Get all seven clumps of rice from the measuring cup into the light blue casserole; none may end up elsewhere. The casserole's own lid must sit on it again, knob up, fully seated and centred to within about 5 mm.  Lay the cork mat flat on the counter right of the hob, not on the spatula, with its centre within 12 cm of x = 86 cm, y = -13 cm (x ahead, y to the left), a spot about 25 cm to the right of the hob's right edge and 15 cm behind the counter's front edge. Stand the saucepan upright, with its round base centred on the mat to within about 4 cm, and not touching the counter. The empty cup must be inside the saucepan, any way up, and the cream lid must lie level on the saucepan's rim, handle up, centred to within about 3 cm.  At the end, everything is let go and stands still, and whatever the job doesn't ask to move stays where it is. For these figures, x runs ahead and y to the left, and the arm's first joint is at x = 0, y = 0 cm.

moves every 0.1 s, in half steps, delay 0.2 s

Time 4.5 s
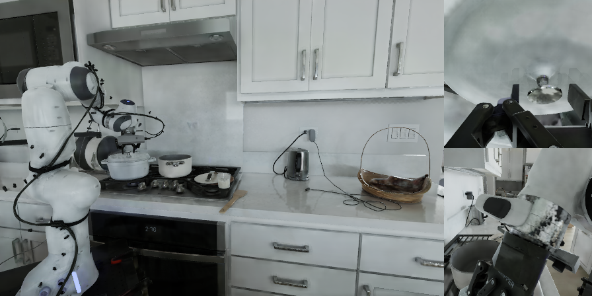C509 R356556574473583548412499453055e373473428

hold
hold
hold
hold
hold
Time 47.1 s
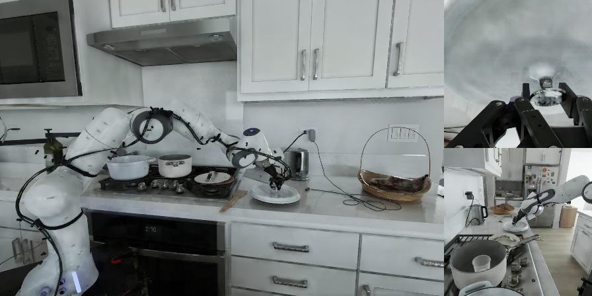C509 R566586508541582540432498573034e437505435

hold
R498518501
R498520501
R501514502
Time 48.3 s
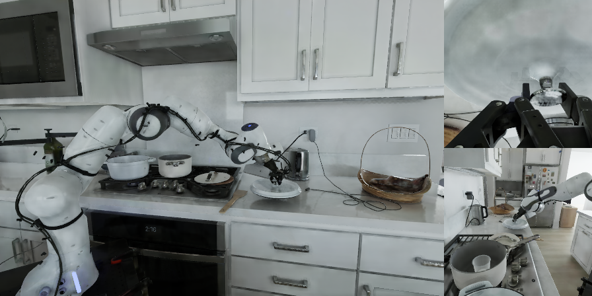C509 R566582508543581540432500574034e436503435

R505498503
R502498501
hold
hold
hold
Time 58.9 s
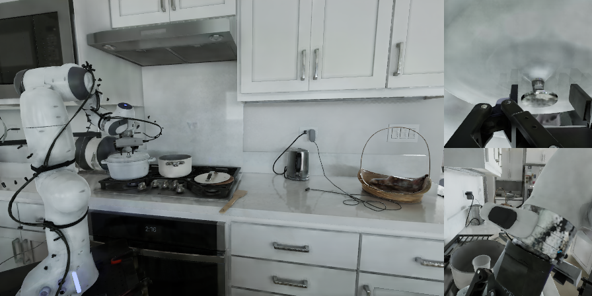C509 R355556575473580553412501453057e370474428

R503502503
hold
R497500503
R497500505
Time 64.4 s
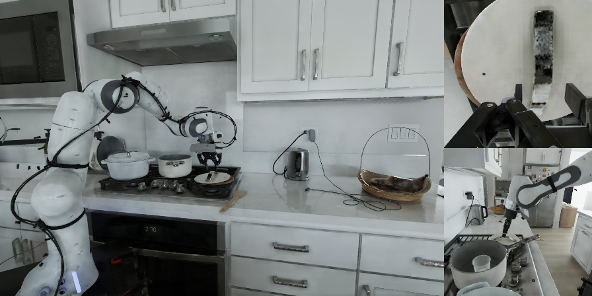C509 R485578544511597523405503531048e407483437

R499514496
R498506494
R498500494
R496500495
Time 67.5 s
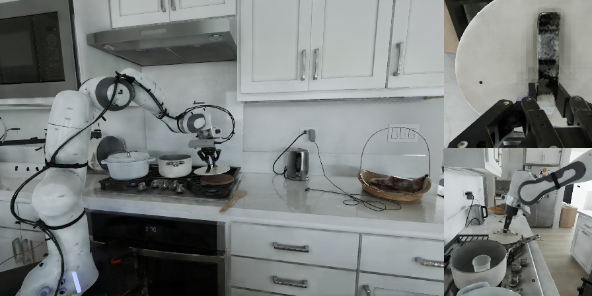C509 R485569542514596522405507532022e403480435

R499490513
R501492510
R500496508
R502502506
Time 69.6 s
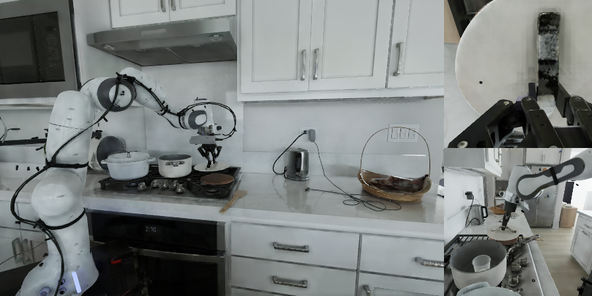C509 R484558545512596524405504530022e402480436

R375424557499496502490
R357460569499498504490
R352486572497498505490
R355498569497498505490
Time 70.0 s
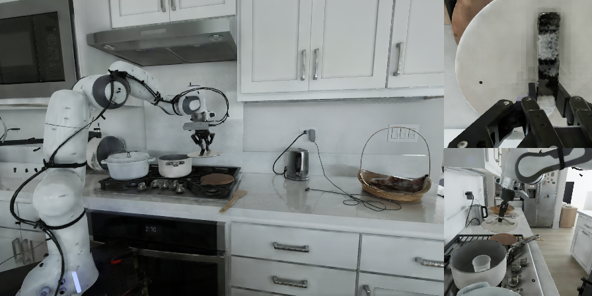C509 R467546555510596525403503525022e398479436

R362500565497498503490
R369500565496500501490
R373500566496500501490
R376500570498500501490
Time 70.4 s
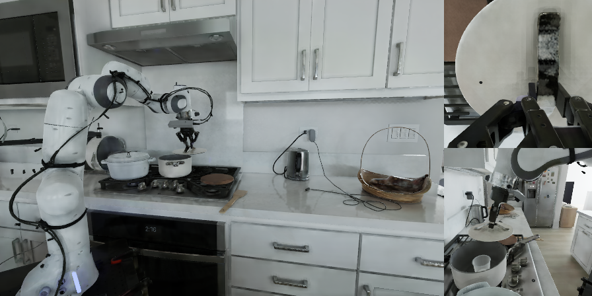C509 R446546565506597525402500522022e394478438

R399514561498500501490
R423528552
R465544532
R497554518
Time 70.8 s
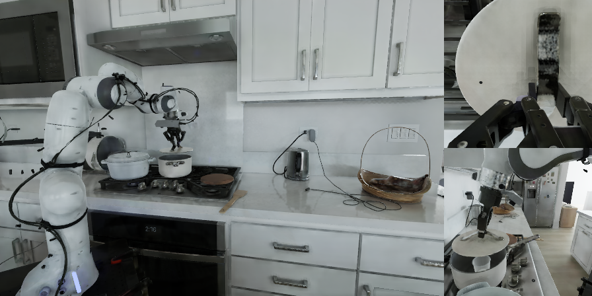C509 R427546574504597524402499518022e393479441

R513552511
R517550508
R514544505501504496490
R513540501503504495490
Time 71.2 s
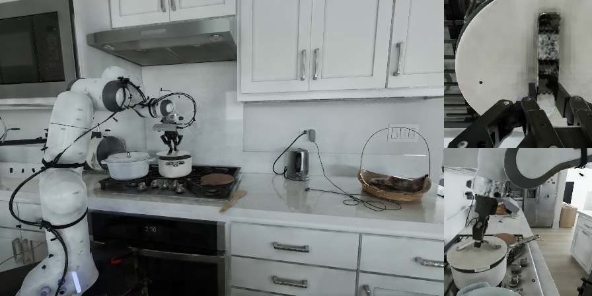C509 R425553576502597523402498518022e394480444

R510528499503504495490
R510518497503504495490
R509518495501504496490
R509518495501504496490
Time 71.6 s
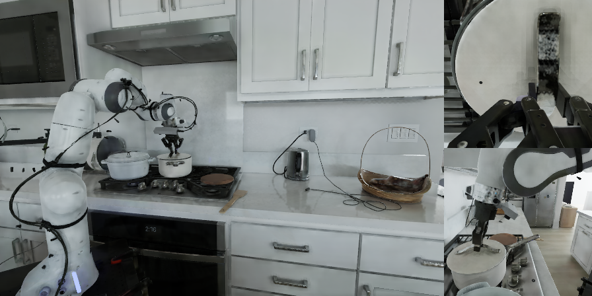C509 R426556577502597523402498518022e395481445

R509518495501504496490
R509518495501504496490
R509518495501504496490
R509518493501504496490
R504516493
R504516491
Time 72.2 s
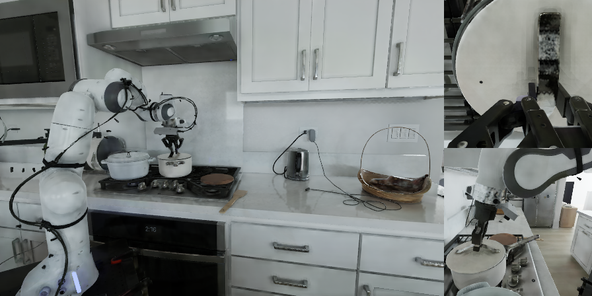C509 R426556577503597525402498519022e395481444

R504516491
R502516491
R502516491
R502516491
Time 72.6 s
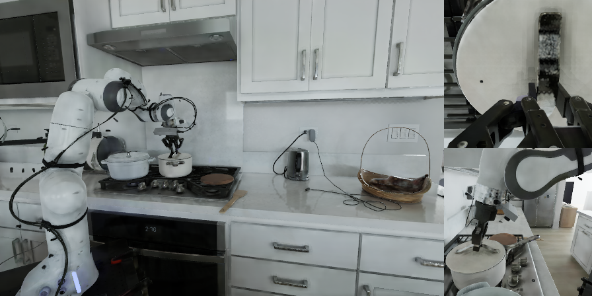C509 R427556577504597526402499520022e394481444

R502516491496502499527
R502516491496502499527
R502516491496500499526
R496502499498500501518
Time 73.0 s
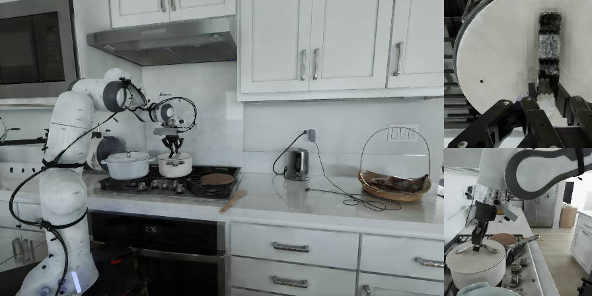C509 R428558576505597524402500520035e394481444

R491492505501500502509
R490490507
R493490506
R499490502
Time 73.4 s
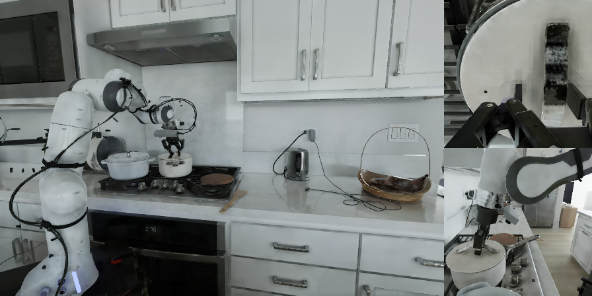C509 R427559576505597524402500520049e394481444

R501490502
R501492502
R501494502
hold
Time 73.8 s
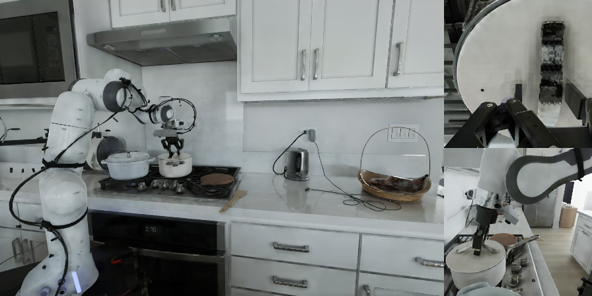C509 R427559576505597524402500520049e394481444

R498478492
R496458487
R527438476
R557426466
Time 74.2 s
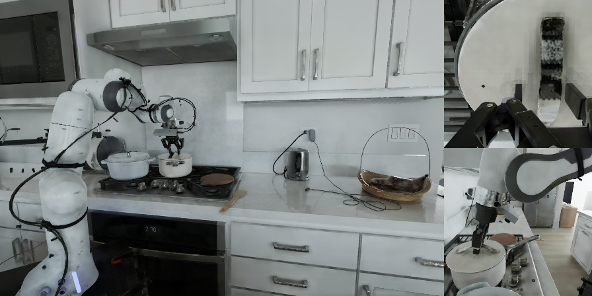C509 R427555576505597525402499521049e394480443

R613446458498496499493
R654472457498494501493
R679496459498494501492
R688510467499494502500
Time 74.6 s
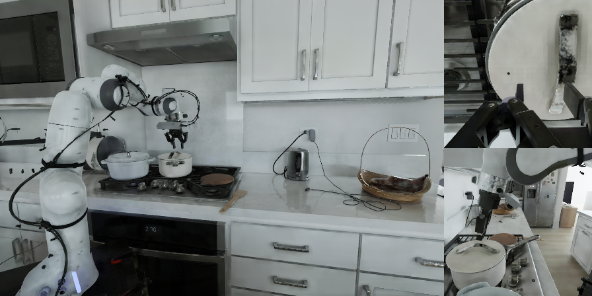C509 R443546570507597524403501523041e396481442

R689516477499494504494
R686516484499492504500
R675536489499492504493
R666556491501492504500
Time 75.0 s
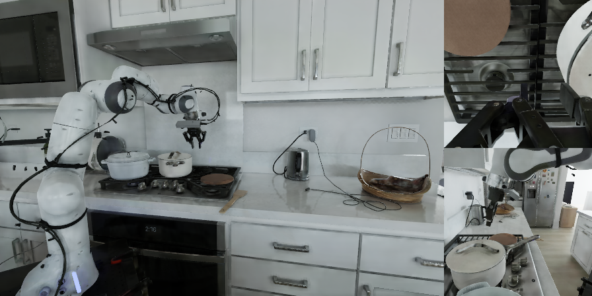C509 R469547564507597523403502523034e404484443

R630588497501492504500
R598612502501492502500
R563604510500494500500
R541588514501494498500
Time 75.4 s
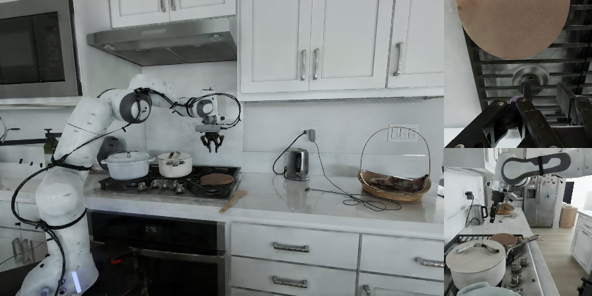C509 R490557560504597523403499523031e415491447

R524552512501494496500
R517526508501494496500
R514510505500494494500
R514504505500494494500
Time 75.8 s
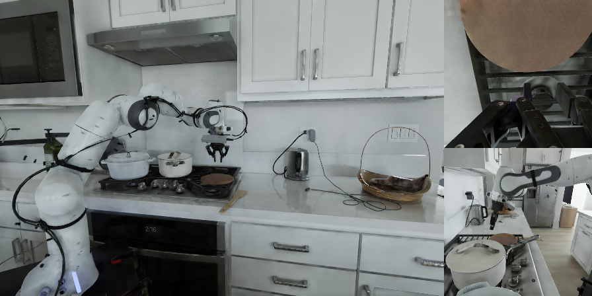C509 R493567561503597523403497523031e419495449

R514504505500494494500
R511506503500494494500
R509508504501496496500
R507508504
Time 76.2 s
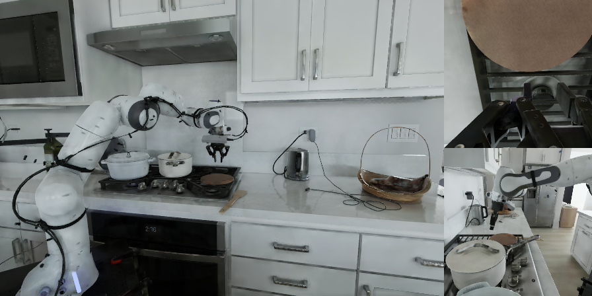C509 R494567561504597523402499521031e420495449

R503508503
R502506501
hold
hold
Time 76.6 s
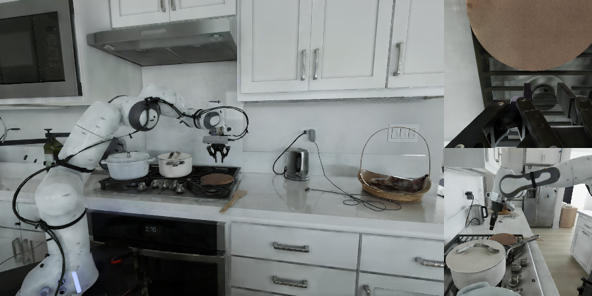C509 R495568562505597524402500520031e420496449

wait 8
R501510512
R503522524
R509544547
R513564569
R515576570
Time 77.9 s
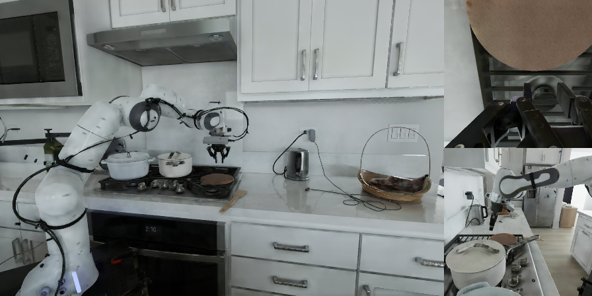C509 R495569563504597524402500519031e421498451

R516580566
R517572547
R514562529
R513548515
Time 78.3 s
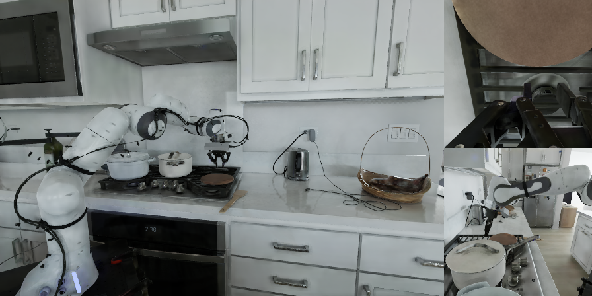C509 R496582572504597524402499518031e425505457

R508542508
R505526505
R501516504
R501508502
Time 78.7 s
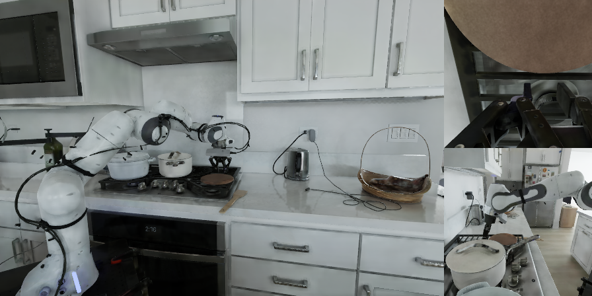C509 R497587573504597524402499518031e426509459

R499504502
R497504490
R495504481
R492506463
R485504446
